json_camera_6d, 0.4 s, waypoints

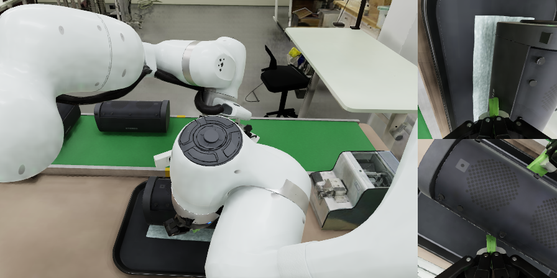R -31 185 585, -9 54 84, 88 -35 32, 0. L -23 106 687, -22 97 7, 10 9 -99, 0. Camera 576, 1 -79 -62
{"right": {"position": [-0.031, 0.185, 0.585], "rotation": [-0.466, -0.769, 0.438, 0.880, -0.350, 0.321], "gripper": 0.000}, "left": {"position": [-0.023, 0.106, 0.687], "rotation": [0.970, 0.215, 0.115, 0.098, 0.089, -0.991], "gripper": 0.000}}

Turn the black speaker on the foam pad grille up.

{"right": {"position": [-0.032, 0.180, 0.596], "rotation": [-0.453, -0.785, 0.423, 0.885, -0.339, 0.318], "gripper": 0.000}, "left": {"position": [-0.022, 0.116, 0.681], "rotation": [0.966, 0.233, 0.115, 0.103, 0.063, -0.993], "gripper": 0.000}}
